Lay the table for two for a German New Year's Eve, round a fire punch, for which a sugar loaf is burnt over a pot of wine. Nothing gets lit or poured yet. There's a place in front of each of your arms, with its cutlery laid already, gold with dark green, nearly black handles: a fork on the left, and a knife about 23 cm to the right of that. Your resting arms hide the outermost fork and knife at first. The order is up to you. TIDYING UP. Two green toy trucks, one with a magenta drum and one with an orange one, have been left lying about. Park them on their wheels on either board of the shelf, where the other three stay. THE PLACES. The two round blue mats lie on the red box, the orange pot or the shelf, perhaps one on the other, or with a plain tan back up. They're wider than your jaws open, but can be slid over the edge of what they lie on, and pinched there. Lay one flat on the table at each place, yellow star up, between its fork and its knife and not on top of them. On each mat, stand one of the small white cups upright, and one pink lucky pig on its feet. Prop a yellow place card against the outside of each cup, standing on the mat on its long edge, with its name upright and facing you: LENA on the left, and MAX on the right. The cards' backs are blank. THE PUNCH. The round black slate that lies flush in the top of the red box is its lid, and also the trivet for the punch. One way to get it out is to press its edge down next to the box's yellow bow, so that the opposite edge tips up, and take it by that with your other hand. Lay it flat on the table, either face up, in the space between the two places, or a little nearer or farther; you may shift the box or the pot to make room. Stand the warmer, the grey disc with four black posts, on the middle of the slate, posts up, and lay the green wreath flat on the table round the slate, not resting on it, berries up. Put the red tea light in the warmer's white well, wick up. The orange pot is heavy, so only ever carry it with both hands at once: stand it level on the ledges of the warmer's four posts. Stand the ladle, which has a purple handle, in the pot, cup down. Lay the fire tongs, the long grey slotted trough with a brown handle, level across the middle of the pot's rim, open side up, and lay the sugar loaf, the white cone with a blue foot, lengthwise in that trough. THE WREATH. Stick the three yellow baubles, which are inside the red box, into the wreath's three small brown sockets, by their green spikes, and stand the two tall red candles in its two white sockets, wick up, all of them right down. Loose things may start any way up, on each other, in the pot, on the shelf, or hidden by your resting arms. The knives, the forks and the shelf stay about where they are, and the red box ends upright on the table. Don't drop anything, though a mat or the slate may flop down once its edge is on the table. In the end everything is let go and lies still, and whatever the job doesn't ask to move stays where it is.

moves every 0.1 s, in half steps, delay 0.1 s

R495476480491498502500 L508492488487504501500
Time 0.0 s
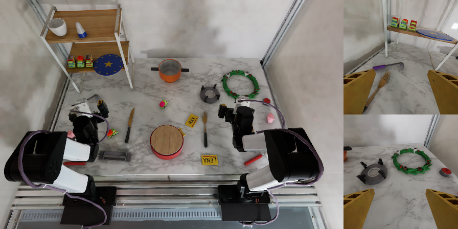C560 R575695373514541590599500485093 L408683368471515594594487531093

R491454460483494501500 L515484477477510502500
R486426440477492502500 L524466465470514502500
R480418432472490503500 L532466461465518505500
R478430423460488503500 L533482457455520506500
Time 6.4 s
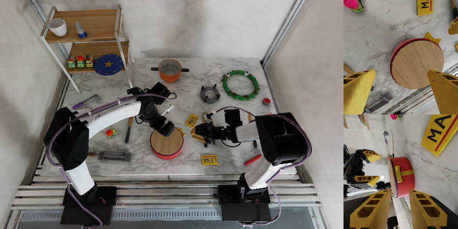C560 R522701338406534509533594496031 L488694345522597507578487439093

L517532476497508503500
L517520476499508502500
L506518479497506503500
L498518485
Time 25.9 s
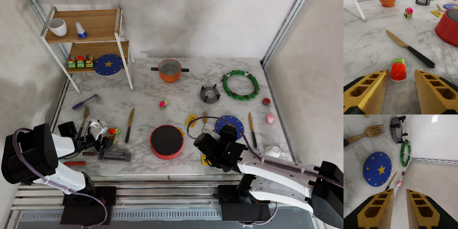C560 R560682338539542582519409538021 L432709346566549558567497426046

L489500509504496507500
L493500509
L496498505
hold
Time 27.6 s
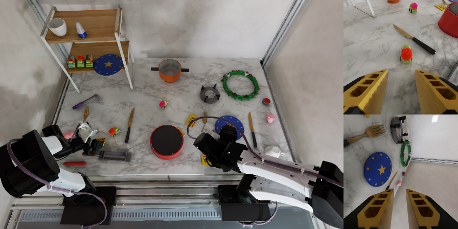C560 R560682337539543582519410538021 L422706341561553559569501428046

L505480497504502493500
L505482497504502495500
L503486497
L503492497
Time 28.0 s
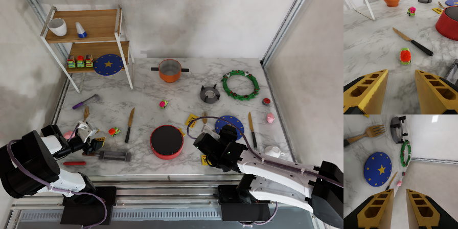C560 R560682337539543582519410538021 L422703341563551559568501427046

hold
hold
hold
hold
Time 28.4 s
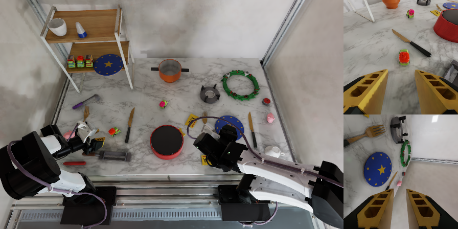C560 R560682337539543582519410538021 L422703341564550559568500427046

L500496500500494500500
L501492498500488500500
L510496503500490500500
L517510505496494499500
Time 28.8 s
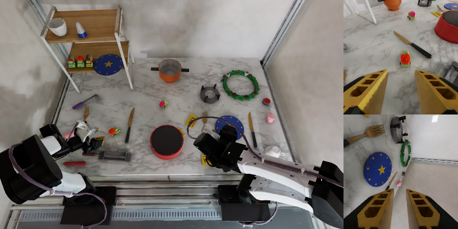C560 R560682337539543582519410538021 L422701341562549561569502428046

L518520509494496498500
L514522510
L507524506496494501500
L501522504495494503500
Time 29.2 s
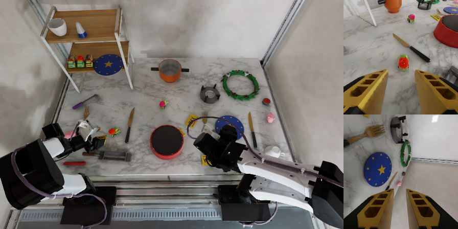C560 R560682337539543582519410538021 L425700342562548562570501428046

L500522500495496503500
L502522501495496503500
L502522499495498503500
L502522499495498503500
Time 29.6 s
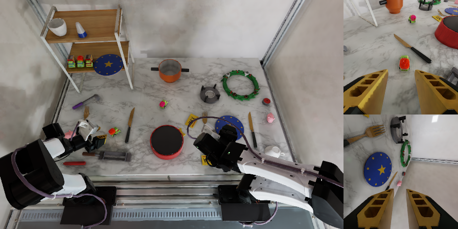C560 R560682337539543582519410538021 L425700343562548563571501429046

L501520498493498502500
L498514499
L498508499
L500504500
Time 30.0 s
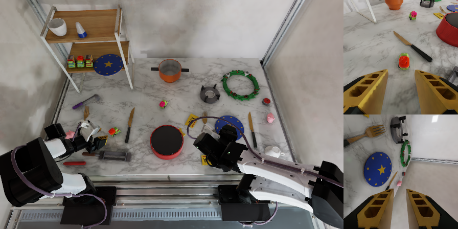C560 R560682337539543582519410538021 L425703342561550562571500430046

hold
hold
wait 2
L510508509
L520518518502498501500
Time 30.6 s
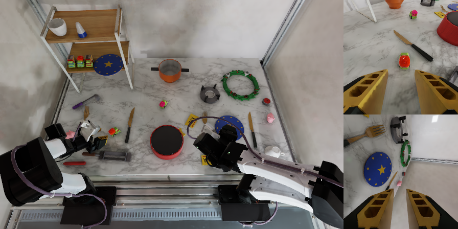C560 R560682337539543582519410538021 L425703343561550562571500430046

L526522524
L522516533505496504500
L513506541507494504500
L511504543510494503500
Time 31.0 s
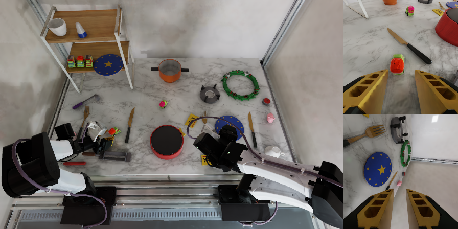C560 R560682337539543582519410538021 L431708344563551559570497428046

L509504534508494502500
L508504529506496502500
L501498525508496502500
L496496520507496504500
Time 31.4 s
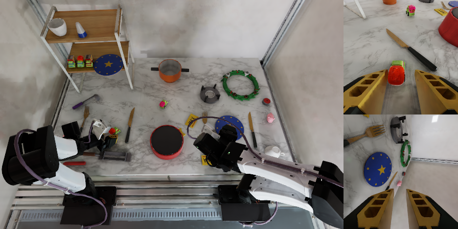C560 R560682337539543582519410538021 L434710347563551559570497428046

L492494514507496504500
L493494510505496504500
L496494507
L496494507
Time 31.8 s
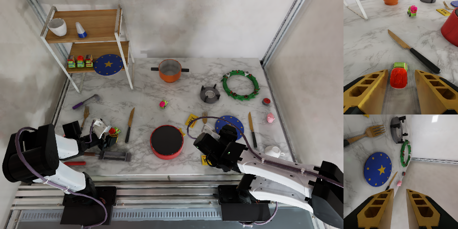C560 R560682337539543582519410538021 L434710348562551560571498429046

L496494507
L496494505
L499494504
L499494504
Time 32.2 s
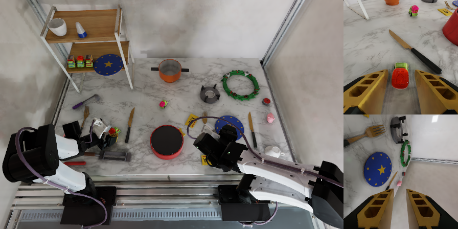C560 R560682337539543582519410538021 L434710349561551561571499430046

L499496502
L499496502
L499496502
L499496502
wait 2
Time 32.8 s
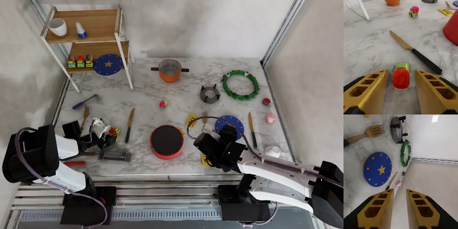C560 R560682337539543582519410538021 L433709349560550562572500430046

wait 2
L500500500500502500494
L500500500500502500494
L500500500500502500488
L500500500500500500488
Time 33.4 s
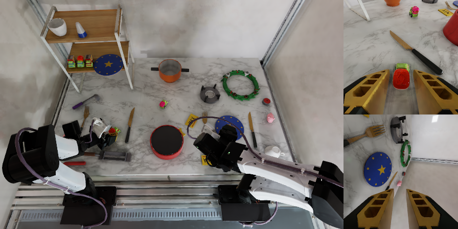C560 R560682337539543582519410538021 L433709349560550562572500430037

L500500500500500500488
L500500500500500500488
L500500500500500500488
L500500500500500500488
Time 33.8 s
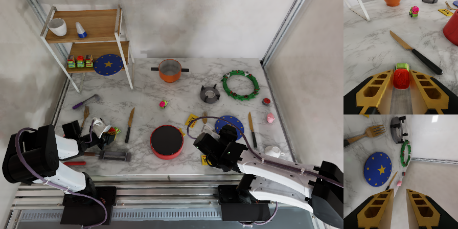C560 R560682337539543582519410538021 L433709349560550562572500430025

L500500500500500500494
L500500500500500500494
L501502498498500499494
L501502496498500499504
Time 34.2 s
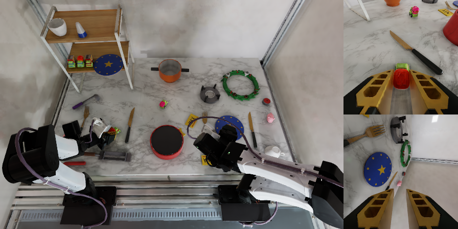C560 R560682337539543582519410538021 L433709349560550562572500430025

L500480500
L499456502
L499456502
L500470500498500499500
L502498492493500496500
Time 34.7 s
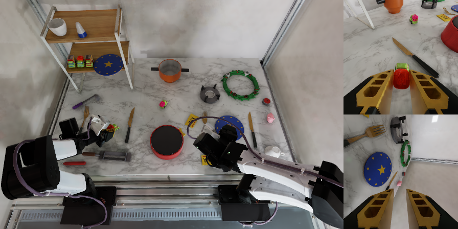C560 R560682337539543582519410538021 L433703350560549564571504430025

L503508490491500495500
L502504494494500498500
L501504496
hold
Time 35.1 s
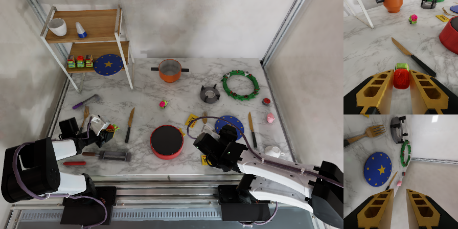C560 R560682337539543582519410538021 L433703349560550563571501430025

hold
hold
hold
hold
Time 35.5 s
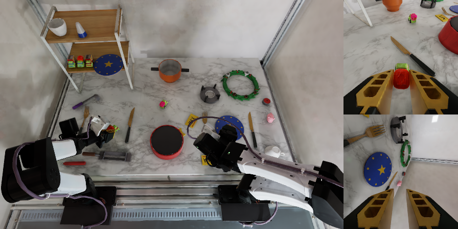C560 R560682337539543582519410538021 L434703348561550562571500430025

L499498504
L499498504
hold
hold
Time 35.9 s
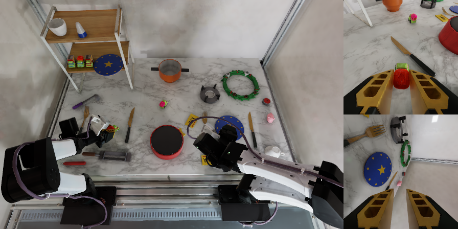C560 R560682337539543582519410538021 L433703349560550562571500430025

hold
L500470515498494501500
L499440531493490502500
L497396553493482504500
L497376563491476504500
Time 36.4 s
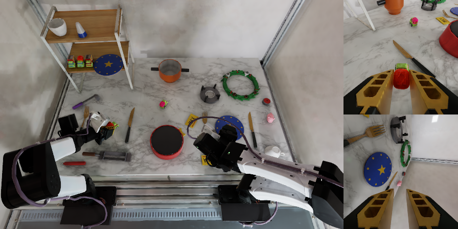C560 R560682337539543582519410538021 L433697353559550563572503430025

L495376561484470499500
L494386559480466498500
L491390562480462496500
L490388566483462495500
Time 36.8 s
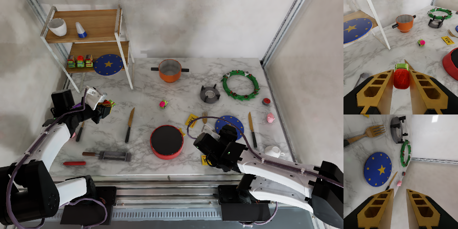C560 R560682337539543582519410538021 L434672366552550569577507437024

L487386569487460494500
L485390575488460492500
L484392577488460490500
L484388579491460489500
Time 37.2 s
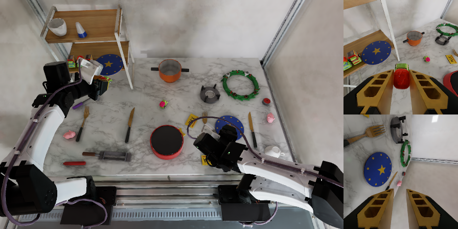C560 R560682337539543582519410538021 L434648378543548577585507448024

L484386579495460488500
L486386579498460487500
L487412575498466487500
L487436575498472487500
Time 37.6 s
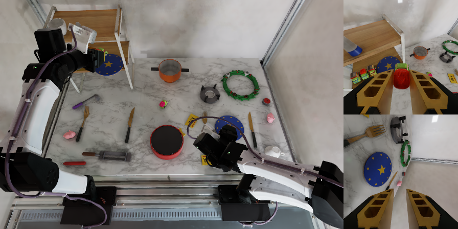C560 R560682337539543582519410538021 L434621392533543584592504462024

L484476572494478490500
L486500573494482492500
L489514570495488496500
L489514568497490497500
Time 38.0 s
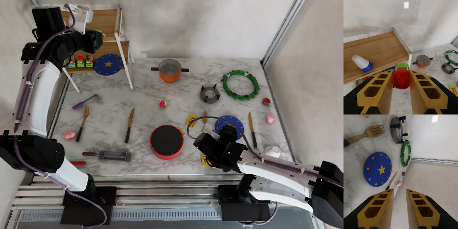C560 R560682337539543582519410538021 L433617402529543586594501467024

L490510566499492498500
L489506561499492498500
L488506557499492498500
L487508554499490498500
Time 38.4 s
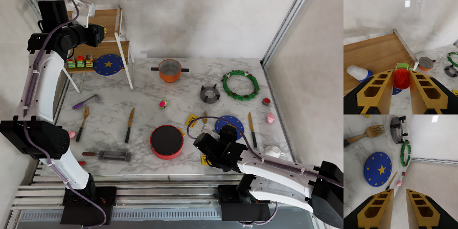C560 R560682337539543582519410538021 L432618409529543585595501467024

L488512551499490498500
L488514549499492498500
L488512542499492498500
L487512540501492498500
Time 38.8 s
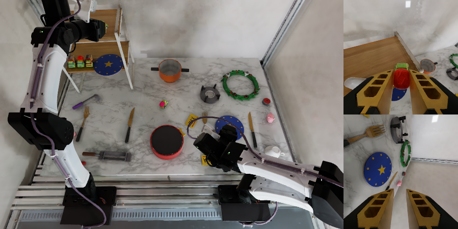C560 R560682337539543582519410538021 L432617416529543585595501468024

L490516535501492498500
L488520534501492498500
L489530530501492498500
L490538528503492497500
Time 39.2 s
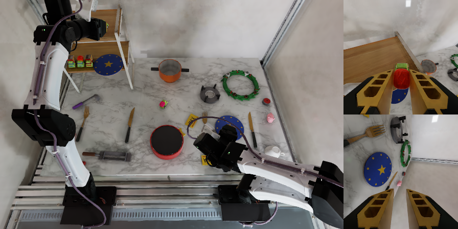C560 R560682337539543582519410538021 L432619417529544585595501468024

L489544524503492497500
L490542520503492497500
L489502516511492499500
L490502507506492500500
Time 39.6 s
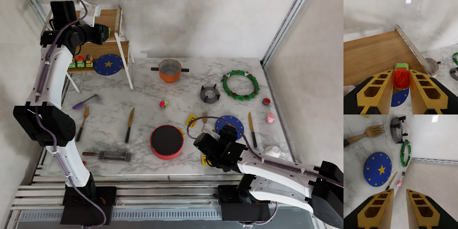C560 R560682337539543582519410538021 L432626420529545584595500468024

L488502507504492499500
L488504505502492499500
L488504505502492499500
L488504505502492499500
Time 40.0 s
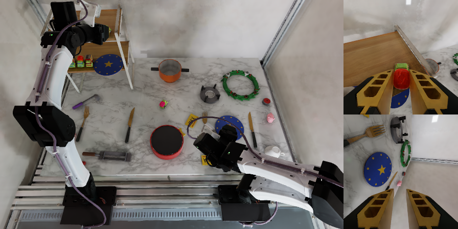C560 R560682337539543582519410538021 L432626420529544585595500468024

L489504503502492499500
L491504504500494500500
L491504502
L493504502
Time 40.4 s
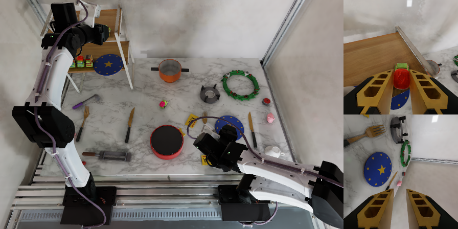C560 R560682337539543582519410538021 L432626420528543586595500469024

L496504501
L498504501
hold
hold
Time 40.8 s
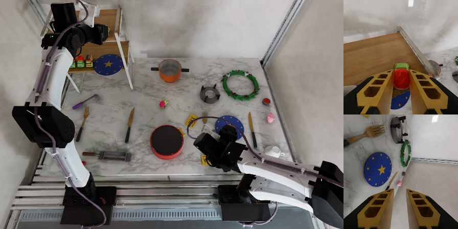C560 R560682337539543582519410538021 L431626420527543586596500470024

hold
L500502500498500499528
L500504500498500499528
L498496491498500499518
L497488482
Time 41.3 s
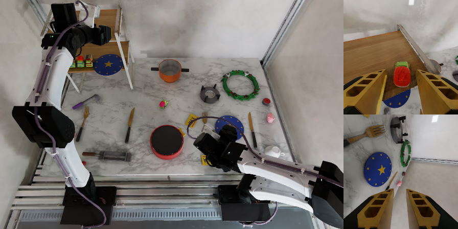C560 R560682337539543582519410538021 L431627420526544586596500471051

L493488473501502498500
L490488464499502498500
L491476458
L496458457
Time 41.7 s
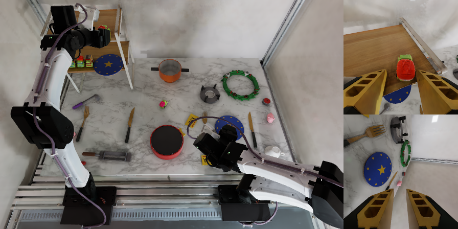C560 R560682337539543582519410538021 L428630417524548584596499473052

L499446454509500492500
L500444450508496488500
L499452452508488477500
L501456461509480467500
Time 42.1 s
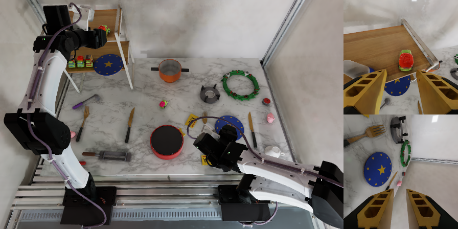C560 R560682337539543582519410538021 L427626413524547585597496475052

L500468471510476463500
L502464486515476463500
L504466493519476464500
L506466493521478464500
